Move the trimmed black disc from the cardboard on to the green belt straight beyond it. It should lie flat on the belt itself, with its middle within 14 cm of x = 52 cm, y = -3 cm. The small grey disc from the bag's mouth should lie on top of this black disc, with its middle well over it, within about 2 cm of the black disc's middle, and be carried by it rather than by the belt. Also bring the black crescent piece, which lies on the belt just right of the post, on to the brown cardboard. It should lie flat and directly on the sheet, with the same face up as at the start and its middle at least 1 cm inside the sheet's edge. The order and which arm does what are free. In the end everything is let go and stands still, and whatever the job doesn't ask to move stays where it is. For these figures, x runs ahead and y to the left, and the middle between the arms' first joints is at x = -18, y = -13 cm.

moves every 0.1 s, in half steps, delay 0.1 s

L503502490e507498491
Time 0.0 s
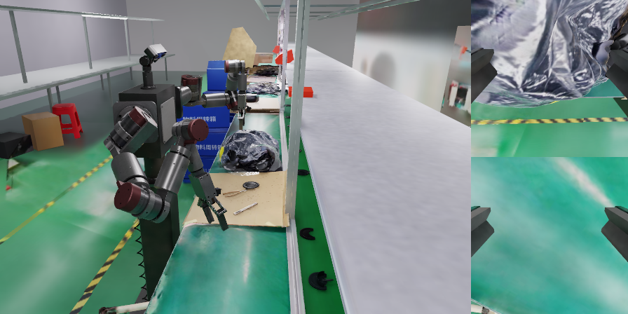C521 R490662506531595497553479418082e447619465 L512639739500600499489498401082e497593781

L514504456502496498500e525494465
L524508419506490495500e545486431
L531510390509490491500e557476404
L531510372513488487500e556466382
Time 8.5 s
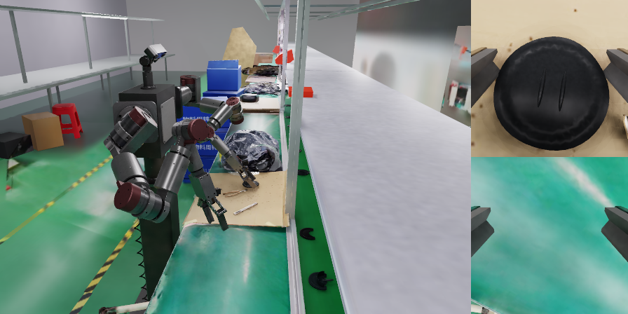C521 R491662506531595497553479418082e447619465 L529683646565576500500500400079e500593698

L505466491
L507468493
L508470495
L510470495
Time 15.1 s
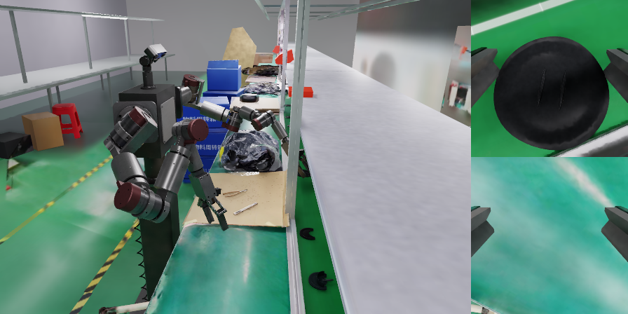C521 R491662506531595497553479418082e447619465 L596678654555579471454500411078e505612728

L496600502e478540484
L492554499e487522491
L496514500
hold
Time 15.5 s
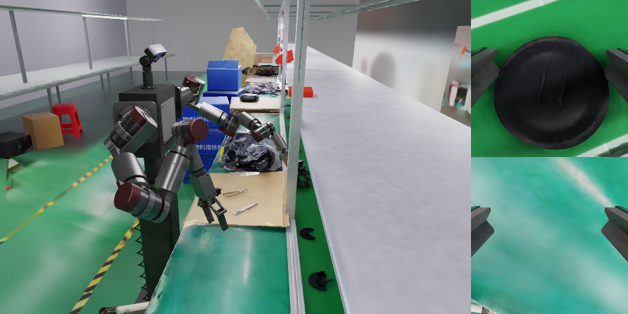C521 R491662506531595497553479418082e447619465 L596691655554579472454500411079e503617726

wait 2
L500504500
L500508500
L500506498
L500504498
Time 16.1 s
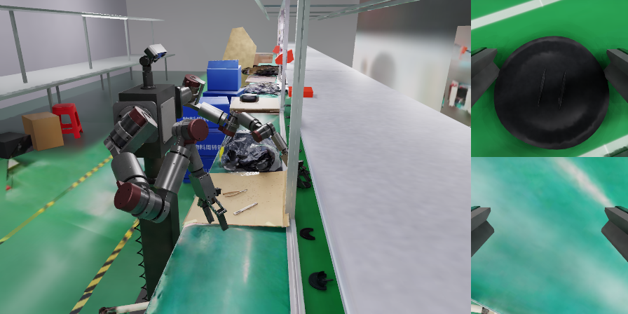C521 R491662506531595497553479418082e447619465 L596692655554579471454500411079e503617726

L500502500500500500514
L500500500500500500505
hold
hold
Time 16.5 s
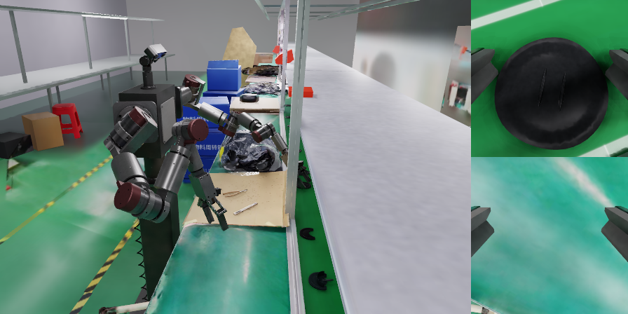C521 R491662506531595497553479418082e447619465 L596692655554579471454500411082e503617726

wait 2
L500490500
L500476498
L502472500
L504470500
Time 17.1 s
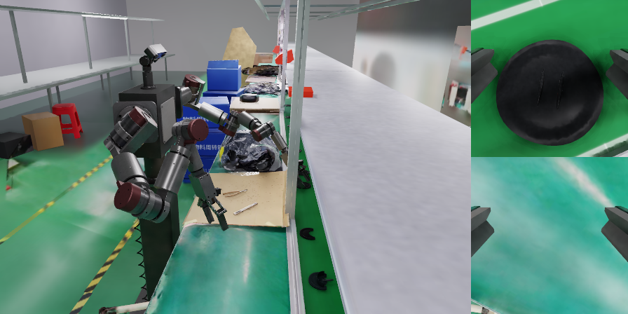C521 R491662506531595497553479418082e447619465 L596689654554579472453500412082e503616726

L502482500
L498482500
L494476503
L494472505
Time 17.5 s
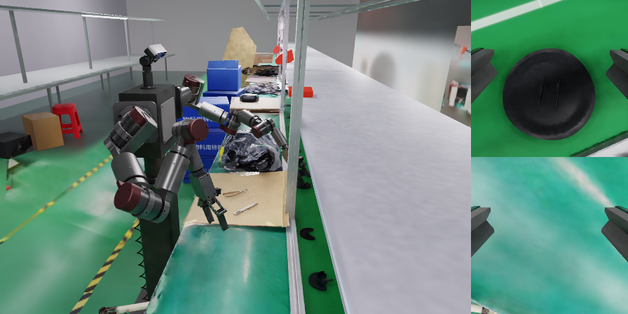C521 R491662506531595497553479418082e447619465 L595684654554579471453500412082e504615728

L496472504
L496472504
L496474504
L496474504
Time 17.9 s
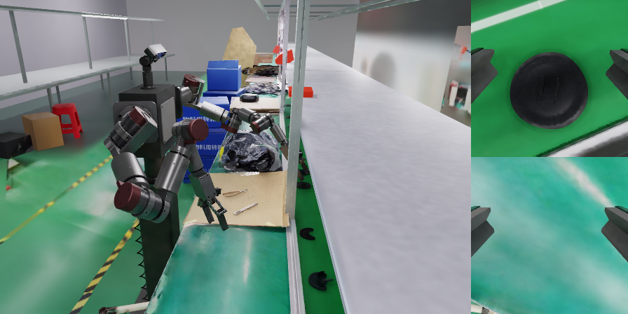C521 R491662506531595497553479418082e447619465 L594679655554579471453500412082e505613730

L496472504
L494472505
L496482502
L500494502
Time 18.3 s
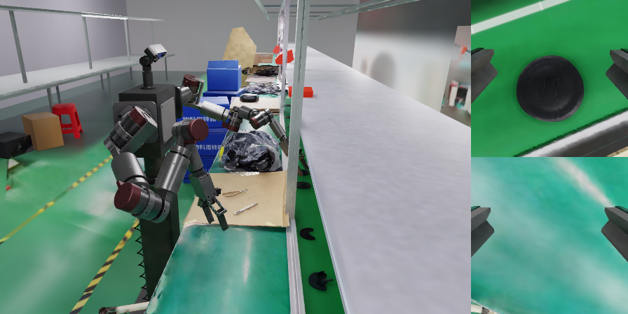C521 R491662506531595497553479418082e447619465 L593674656554579472453500412082e506612732

hold
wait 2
L498500500e500500502
L488498499502506500500e501500508
L476496500506512497500e500502518
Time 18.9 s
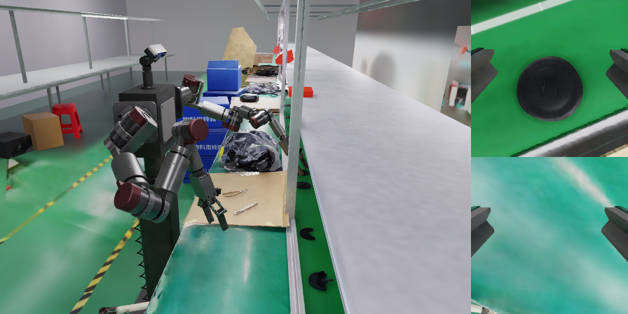C521 R491662506531595497553479418082e447619465 L592673655554579471452501412082e506611733

L464496504508516497500e501502526
L453496509512522497500e499502534
L443494514514524497500e498502540
L434496519514526495500e497502547
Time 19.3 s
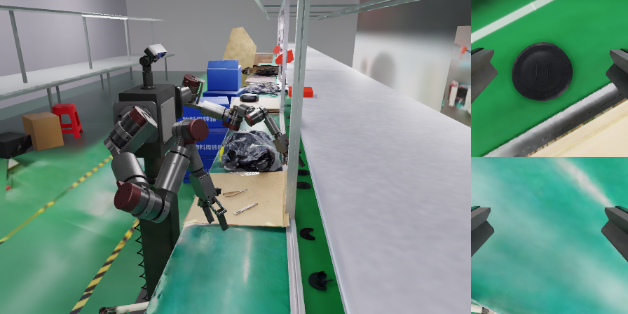C521 R491662506531595497553479418082e447619465 L582671656551580469439508421082e506612740

L424496520516530494500e495502551
L419498530518532494500e493500551
L415496533518532494500e491498553
L413500539519532494500e491496551
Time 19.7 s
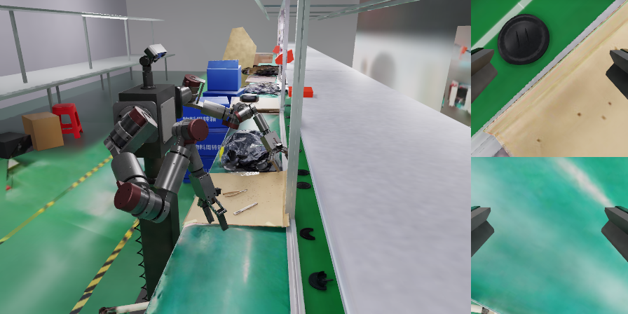C521 R491662506531595497553479418082e447619465 L564670661547582467422520440082e505612750

L414500543518532494500e489496551
L416500545518530494500e487496550
L424502544516526494500e488496541
L433500537514522495500e490496537
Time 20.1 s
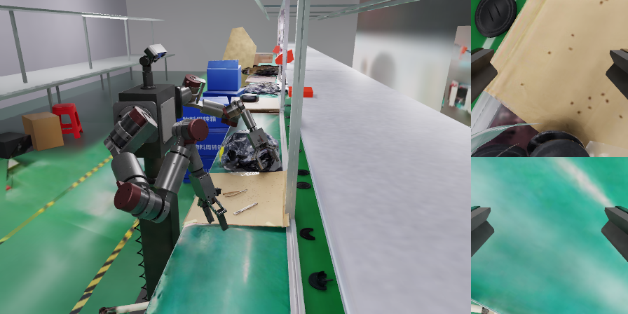C521 R491662506531595497553479418082e447619465 L546670669543584466412531463082e503611760

L445500534512518497500e491496529
L458500526508514497500e492496523
L476502517504508500500e493498515
L493502507e499500506
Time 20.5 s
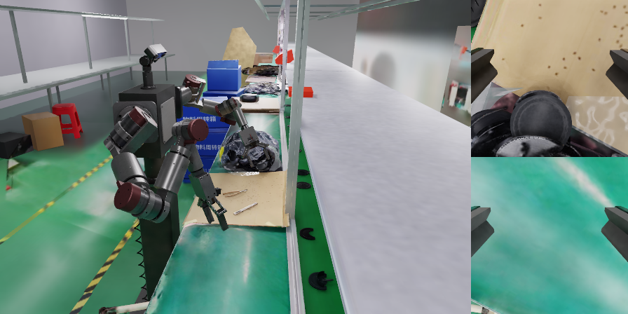C521 R491662506531595497553479418082e447619465 L537670674541585467409534475082e501610764

hold
hold
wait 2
L506514521e486504523
L518540560e462506566
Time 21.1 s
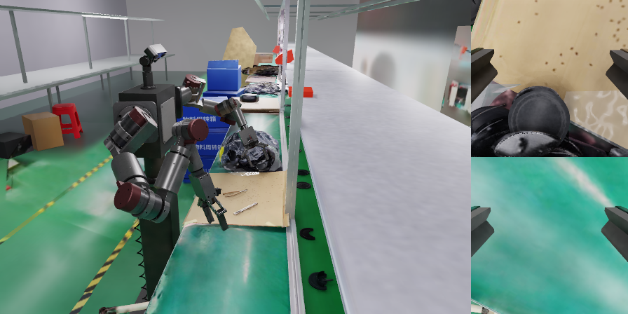C521 R491662506531595497553479418082e447619465 L537671676541585467409534476082e499610768

L521544572e455504575
L510524543e476500539
L501508514
hold
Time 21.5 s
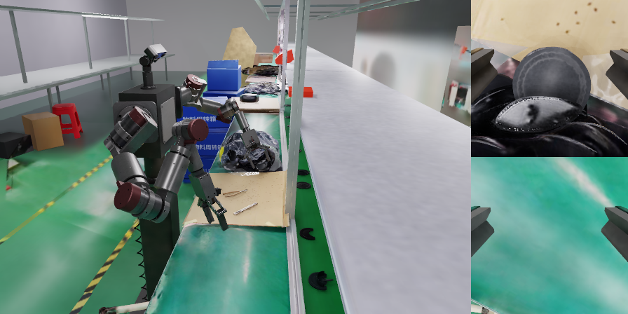C521 R491662506531595497553479418082e447619465 L539676685541585468409534475082e494611776

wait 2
L500506504
L501512508
L499514510
L499512510
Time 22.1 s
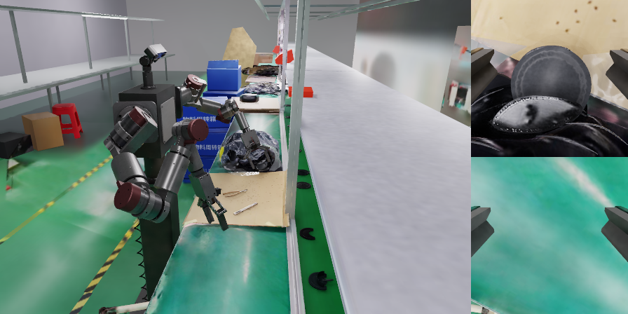C521 R491662506531595497553479418082e447619465 L540678686541585467409534475082e493611777

L501508508
L500504504e492514501
L500502502500500500495e494514499
L496504498500500500495
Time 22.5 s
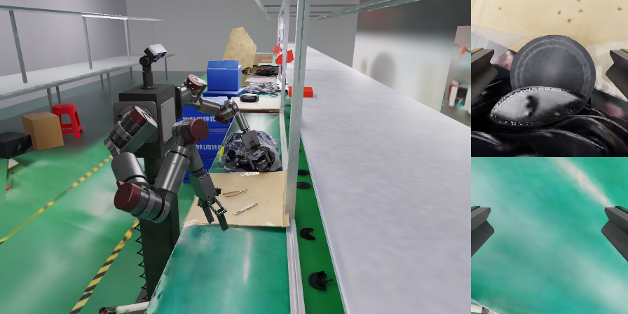C521 R491662506531595497553479418082e447619465 L540679687541585467409534475081e492612778

L500502500500500500489
L500500500500500500489
L500500500500500500489
L500500500500500500489
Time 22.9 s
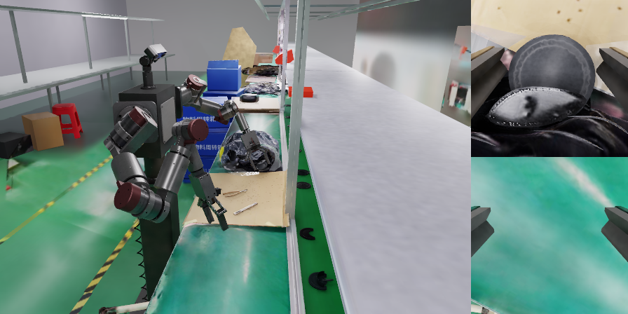C521 R491662506531595497553479418082e447619465 L540679687541585468409534475069e492613778

L500500500500500500489
L500500500500500500489
L500500500500500500492
L500500500500500500493
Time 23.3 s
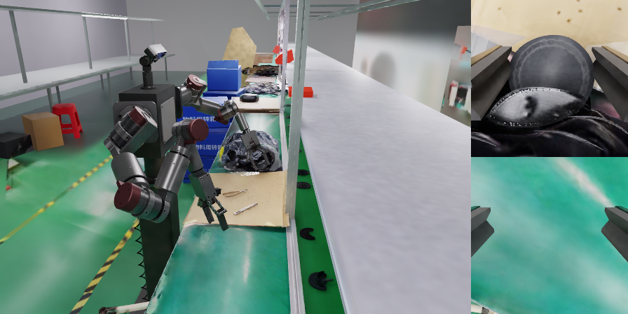C521 R491662506531595497553479418082e447619465 L540679687541585468409534475061e492613778

L498500500500500500495
L500500500500500500495
L504498498496502498505
L508494497492504497500
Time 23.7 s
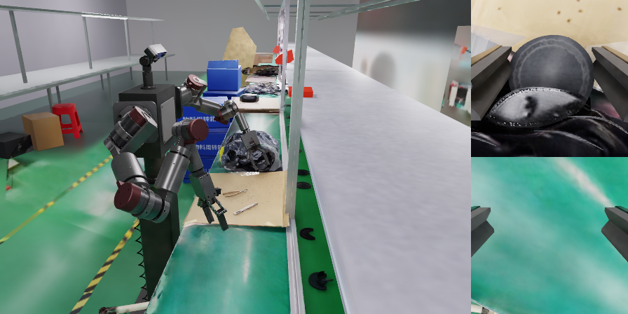C521 R491662506531595497553479418082e447619465 L540679687541585466409535476061e491613779

L508494499490504497500
L508492499488502497500
L508492499486504497500
L510492497486506497500
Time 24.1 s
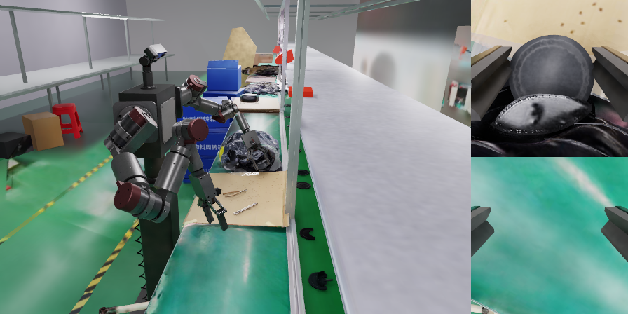C521 R491662506531595497553479418082e447619465 L541677685542580457409534475061e487612785

L512492499488504497500
L512492499490502497500e480506516
L514496495494502499500e492512501
L515498488
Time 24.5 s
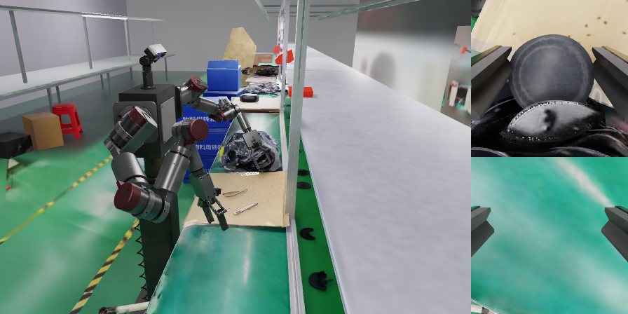C521 R491662506531595497553479418082e447619465 L543676685541576450409533476062e483612789

L514488482
L500500500500500500500
L500500500
L508504501
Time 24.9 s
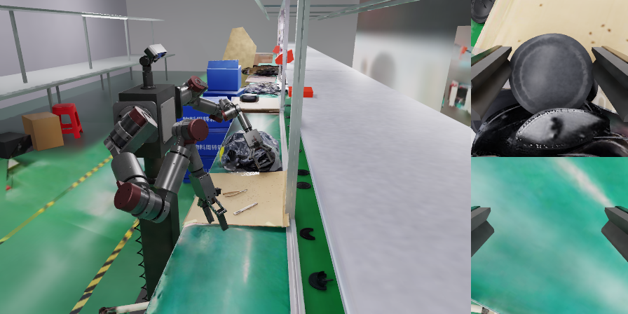C521 R491662506531595497553479418082e447619465 L543676685541577451409533476061e483612788

L504496496
L504502502
L501510512
L497508512
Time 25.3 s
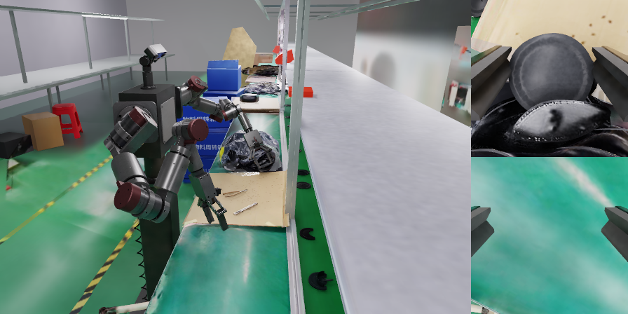C521 R491662506531595497553479418082e447619465 L544676685541576449409533476062e483612789

L499510514
L499508508
L498504504
L498504504
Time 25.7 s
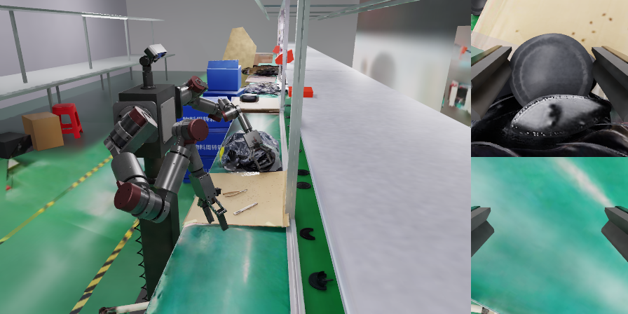C521 R491662506531595497553479418082e447619465 L544676686541575449409533475061e481612790

L500504504
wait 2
L500498498e502504496
L501490488502498498500e507506489
L503488486e509504489
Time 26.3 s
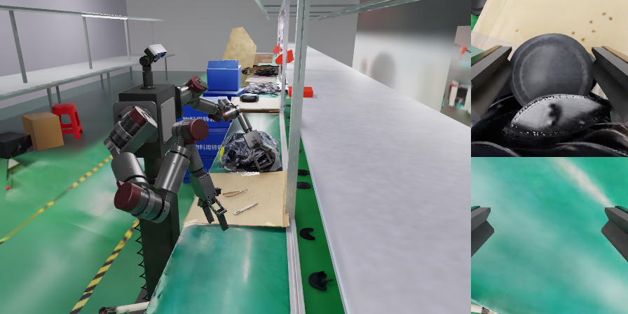C521 R491662506531595497553479418082e447619465 L544676686542576450409534475061e482612789

L501494494e504502496
L500496496
L500498496
hold
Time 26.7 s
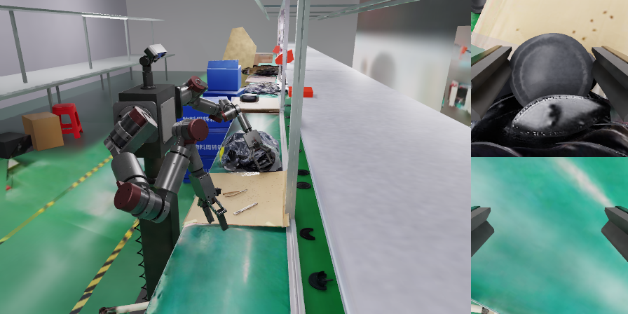C521 R491662506531595497553479418082e447619465 L544676686542577451409534476061e483613788

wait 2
L501496494e500502498
L503494486e505504493
L502492484e507504491
L503494486e503504494
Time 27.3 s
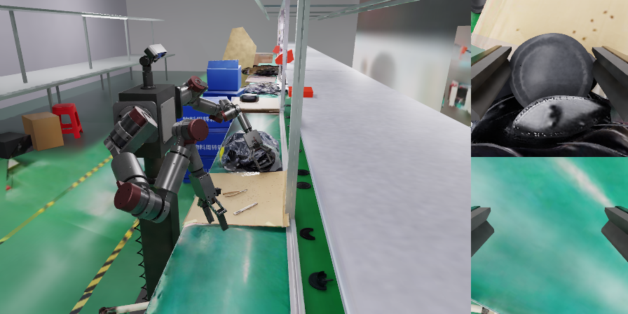C521 R491662506531595497553479418082e447619465 L544676685542577452409535476061e483613788

L499496490
L506490475494500499500e507506491
L503496490
L502498496
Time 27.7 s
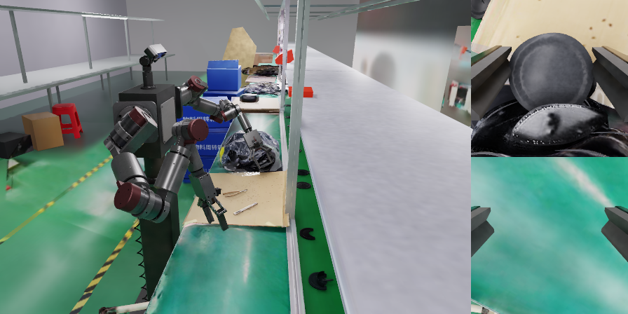C521 R491662506531595497553479418082e447619465 L544675684542576451409535476062e484613787

L500498496
L502498496
L502498496
L500498496
L500498496
L502498496
L502498496
L502498496
L500498496
L505496489
L511494485496500500500
L510486477
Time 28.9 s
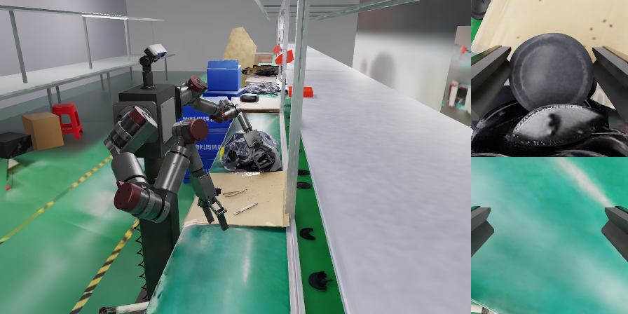C521 R491662506531595497553479418082e447619465 L544675684542576451409535476062e484613787

L500500500500500500500
L500500500500500500500
L506500497
L501496494
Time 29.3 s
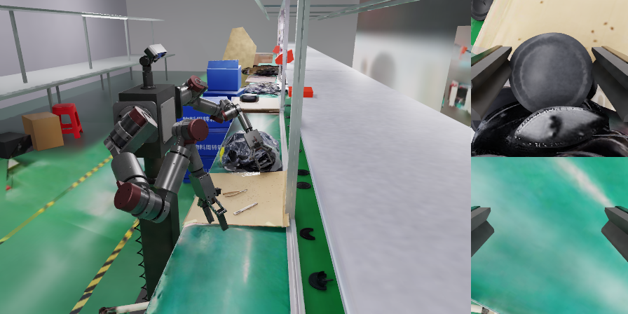C521 R491662506531595497553479418082e447619465 L544675684542577451409534476061e484613787

L507502493
L502506502e496502502
L498504502
hold
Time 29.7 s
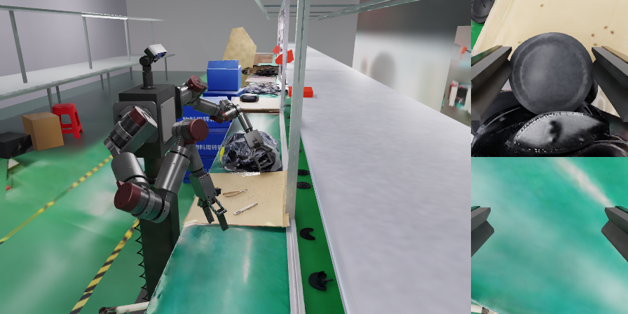C521 R491662506531595497553479418082e447619465 L545675683542576450409534475061e485614786

hold
L503498490e507504491
L507494469e519510474
L506492463e521512470
L502494478e511506485
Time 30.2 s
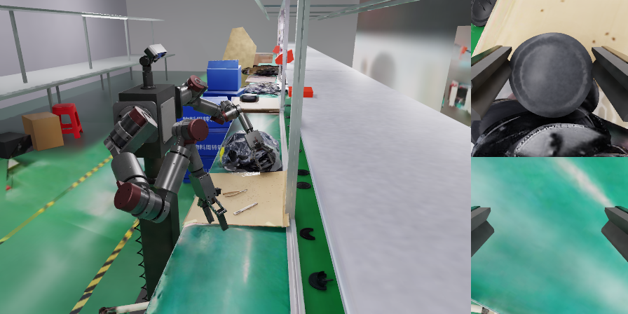C521 R491662506531595497553479418082e447619465 L546674679542576451409534475061e486615784

L499498492
hold
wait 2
L508498499498498500500e500502498
L528494495496492498500e505506489
